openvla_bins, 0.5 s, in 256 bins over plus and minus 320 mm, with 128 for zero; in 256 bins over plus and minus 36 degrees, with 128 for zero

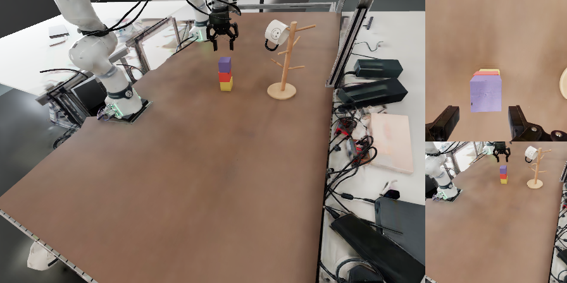R 57 -466 945, 14 66 74, 96 9 -26, 64. Camera 642, -12 -65 -75

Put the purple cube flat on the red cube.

128 128 128 129 128 128 255
